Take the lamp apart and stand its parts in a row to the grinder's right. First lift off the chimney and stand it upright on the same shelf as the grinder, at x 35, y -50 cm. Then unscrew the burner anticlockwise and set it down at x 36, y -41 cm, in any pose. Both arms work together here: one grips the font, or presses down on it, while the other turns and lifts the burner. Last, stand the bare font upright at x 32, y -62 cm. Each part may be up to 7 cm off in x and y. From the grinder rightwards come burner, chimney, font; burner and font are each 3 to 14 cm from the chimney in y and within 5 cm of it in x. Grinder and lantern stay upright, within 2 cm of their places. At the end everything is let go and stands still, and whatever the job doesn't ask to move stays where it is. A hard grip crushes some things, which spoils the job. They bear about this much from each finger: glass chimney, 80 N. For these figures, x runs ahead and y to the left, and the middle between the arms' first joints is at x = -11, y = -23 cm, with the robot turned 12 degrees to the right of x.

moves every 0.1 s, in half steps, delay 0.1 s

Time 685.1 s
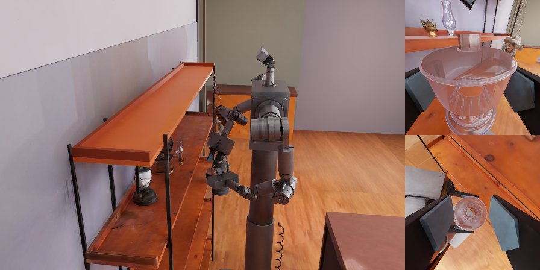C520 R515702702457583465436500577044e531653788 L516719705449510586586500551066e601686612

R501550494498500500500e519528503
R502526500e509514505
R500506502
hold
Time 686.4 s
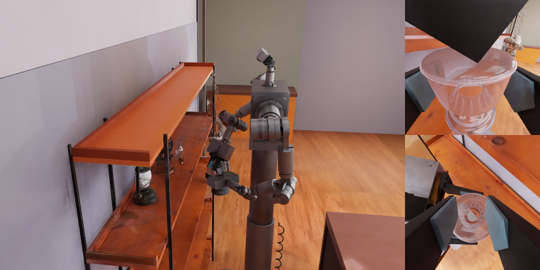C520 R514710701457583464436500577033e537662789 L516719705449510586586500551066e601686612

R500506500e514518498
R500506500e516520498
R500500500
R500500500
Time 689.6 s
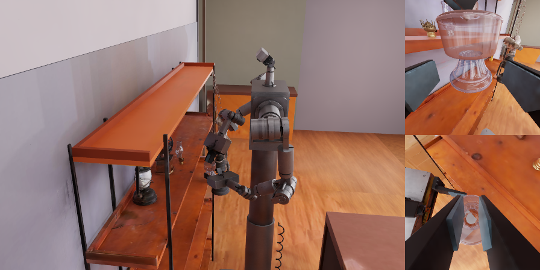C520 R510701709458583465437500577017e537659794 L516719705449510586586500551082e601686612

R490426518
R488426518e487486492
R490426518e492494485
R492426513
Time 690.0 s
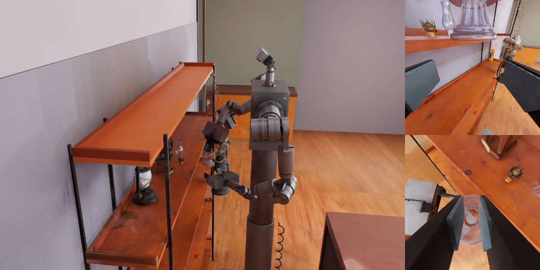C520 R508685714458583465437500577017e534655794 L516719705449510586586500551082e601686612

R495458507
R496486503e501504494
Re505510493
hold
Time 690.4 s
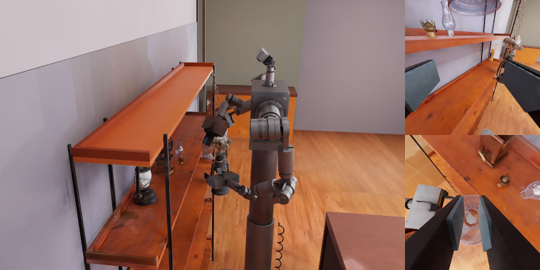C520 R507679715457583464436500577017e533654793 L516719705449510586586500551082e601686612

hold
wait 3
R480506519502510500490e500496512
R432522574504534497490e501482550
R383532644505562495490e507464592
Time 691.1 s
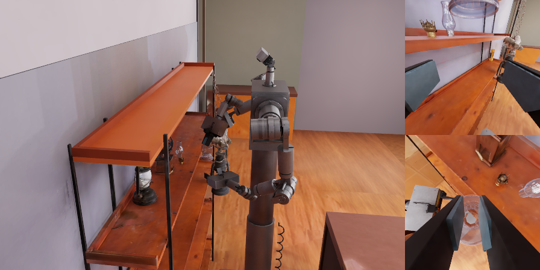C520 R501682721454584470445500584017e534652799 L516719705449510586586500551082e601686612

R360526701504580497490e516452613
R365512731503584504490e528446617
R395500715501572506490e532452597
R440492646499546504490e525468561
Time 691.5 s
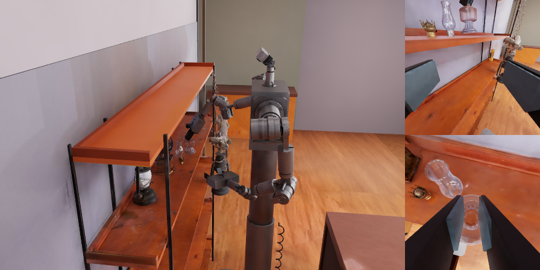C520 R476685760446584498495499600017e536644816 L516719705449510586586500551082e601686612

R480494559500518502490e512488525
R495498511
hold
hold
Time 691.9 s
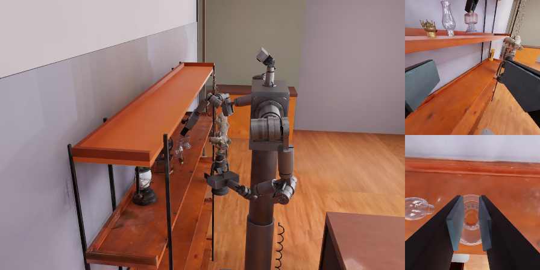C520 R471685773445583506509499600017e539641823 L516719705449510586586500551082e601686612

hold
R500502500
R500504500
R500504500e508532487
R500506500e510542482
R503510495
R502506498
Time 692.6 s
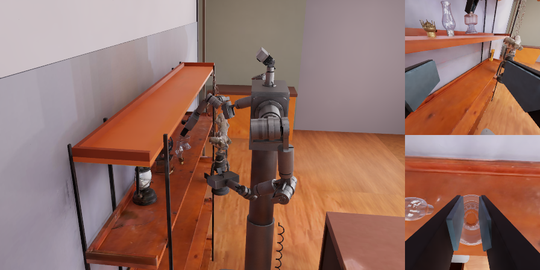C520 R471686773445583505509499600017e540647820 L516719705449510586586500551082e601686612

R500504500e508530485
R500506500e510536482
R502508498
hold
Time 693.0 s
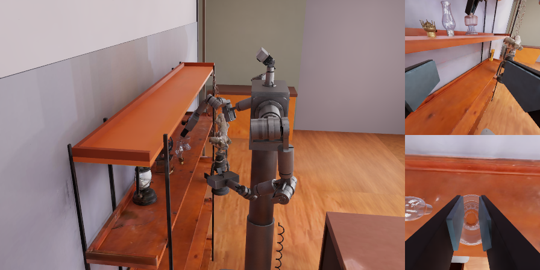C520 R471687773445583506509499600017e541651818 L516719705449510586586500551082e601686612

R500504500
R500504500e506524485
R500506500e508528483
R501508496
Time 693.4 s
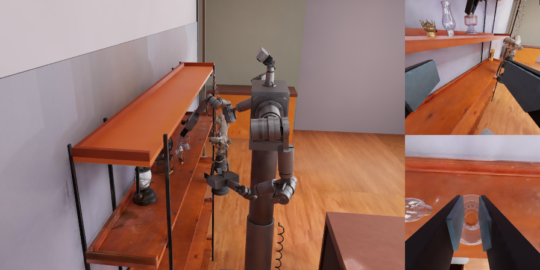C520 R471687773444583506509499600017e542653817 L516719705449510586586500551082e601686612

R502506498
R500504500
R500506500
R500506500e507520489
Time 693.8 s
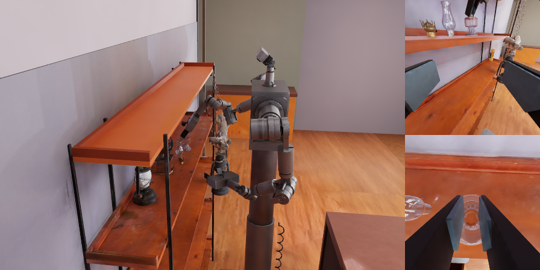C520 R471688773445583505509499600017e543655816 L516719705449510586586500551082e601686612

R500506500e508522487
R501506496
R502506500
R500500500
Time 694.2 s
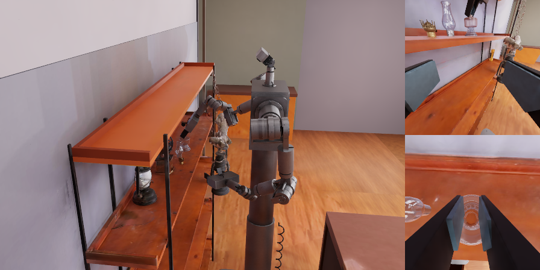C520 R471688773444583506509499600017e543657815 L516719705449510586586500551082e601686612

R500500500
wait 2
R500500500500500500514
R500500500500500500507
hold
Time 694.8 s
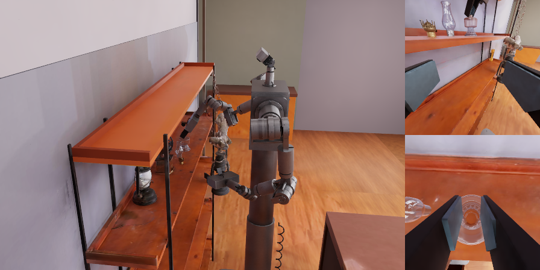C520 R471688773444583505509499600024e544657815 L516719705449510586586500551082e601686612

hold
hold
hold
hold
R532480498500500500524
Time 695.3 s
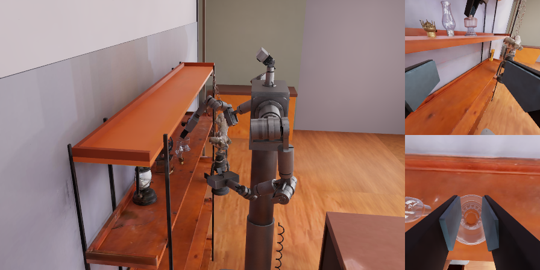C520 R471688773444583506509499600024e544657815 L516719705449510586586500551082e601686612

R562460493500500500524
R570454492500500500511
R570454492
R537472493e500512484
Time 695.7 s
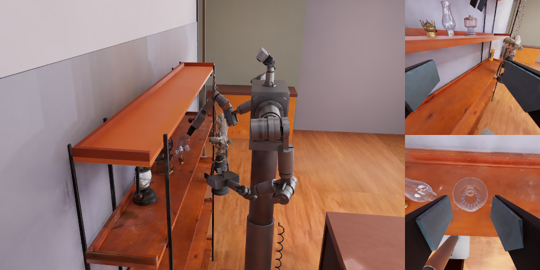C520 R483681772445583506509499600048e544658814 L516719705449510586586500551082e601686612

R507492495e502514488
hold
hold
hold
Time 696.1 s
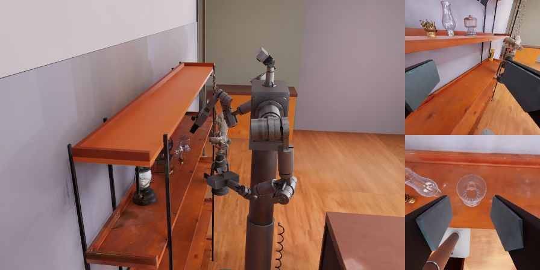C520 R486679771444583506509499600048e543659813 L516719705449510586586500551082e601686612

hold
hold
hold
hold
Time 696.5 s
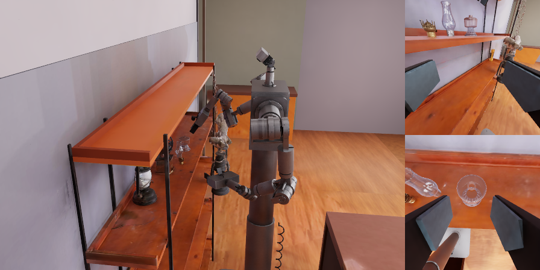C520 R486679771444583506509499600048e543659813 L516719705449510586586500551082e601686612

hold
hold
hold
hold
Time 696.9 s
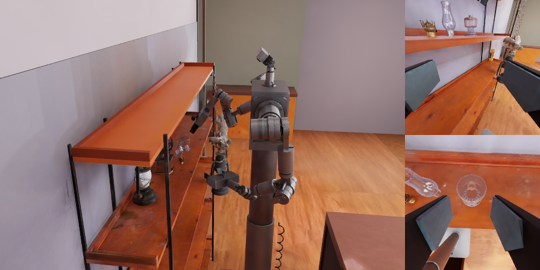C520 R486679771444583506509499600048e543659813 L516719705449510586586500551082e601686612

hold
hold
hold
hold
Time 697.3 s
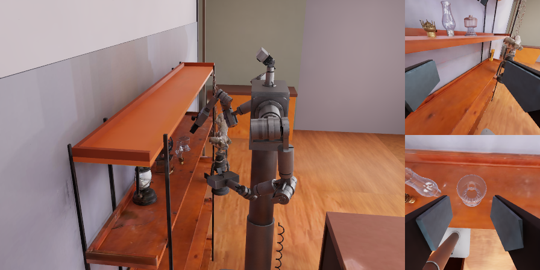C520 R486679771444583506509499600048e543659813 L516719705449510586586500551082e601686612

done
